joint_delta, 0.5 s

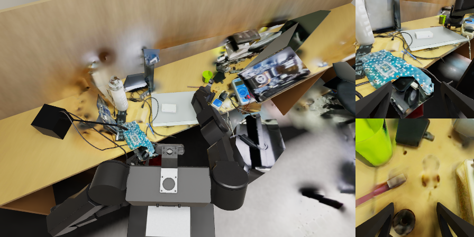R joints -56 0 46 -23 -58 -45 19, 682 -228 13, 60 -38 -70, -53 -85 0, 60. L joints -24 -43 -57 129 11 52 -1, 210 156 100, 94 -23 -26, -24 -97 0, 67. Camera -149 -18 1205, 47 -1 -88, 2 -100 2

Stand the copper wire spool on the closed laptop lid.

R498500501501501502499501 L499500499501500500500501
